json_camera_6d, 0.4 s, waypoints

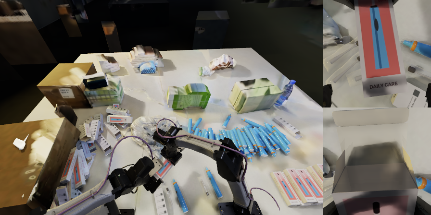R 52 305 793, 1 74 67, 73 45 -51, 49. L -37 339 701, 45 28 85, 67 52 -53, 86. Camera 882, -2 -70 -71
{"right": {"position": [0.052, 0.305, 0.793], "rotation": [0.679, -0.497, 0.540, 0.734, 0.453, -0.506], "gripper": 0.049}, "left": {"position": [-0.037, 0.339, 0.701], "rotation": [0.594, -0.803, -0.047, 0.667, 0.525, -0.529], "gripper": 0.086}}

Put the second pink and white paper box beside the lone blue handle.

{"right": {"position": [0.087, 0.301, 0.789], "rotation": [0.482, -0.597, 0.641, 0.876, 0.328, -0.353], "gripper": 0.045}, "left": {"position": [-0.048, 0.347, 0.652], "rotation": [0.730, -0.683, -0.010, 0.547, 0.593, -0.591], "gripper": 0.086}}
